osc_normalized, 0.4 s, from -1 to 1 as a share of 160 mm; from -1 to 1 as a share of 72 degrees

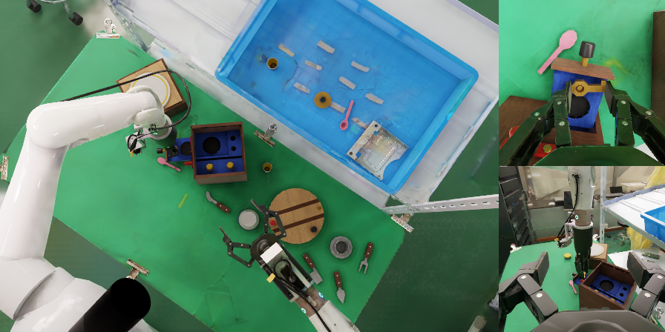R 371 -66 377, 21 97 -11, 98 -22 -1, 93. L 433 233 58, 0 0 -100, 60 80 0, 42. Camera 329 -141 1539, 13 10 -99, 60 -80 0

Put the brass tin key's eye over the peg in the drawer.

[0.000, 0.000, 0.000, 0.000, 0.000, 0.000, -1.00, -0.004, -0.003, -0.040, 0.000, 0.000, 0.000, 0.39]
